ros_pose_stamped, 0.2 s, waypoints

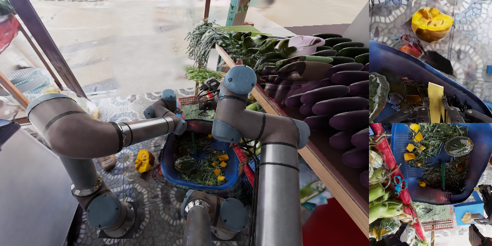R 373 -183 683, 51 0 -86, -2 100 -1, 88. L 497 36 352, 0 0 -100, 93 36 0, 19. Camera -111 -40 1163, 64 -1 -77, 2 -100 3
right_pose: {position: {x: 0.3728, y: -0.1831, z: 0.6829}, orientation: {x: -0.012, y: 0.965, z: -0.003, w: 0.263}}
right_gripper: {position: 0.0876}
left_pose: {position: {x: 0.4975, y: 0.0359, z: 0.3524}, orientation: {x: -0.568, y: -0.823, z: -0.001, w: 0.000}}
left_gripper: {position: 0.0194}

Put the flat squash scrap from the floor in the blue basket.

left_pose: {position: {x: 0.5129, y: -0.0025, z: 0.2994}, orientation: {x: -0.566, y: -0.825, z: -0.001, w: -0.001}}
left_gripper: {position: 0.0000}
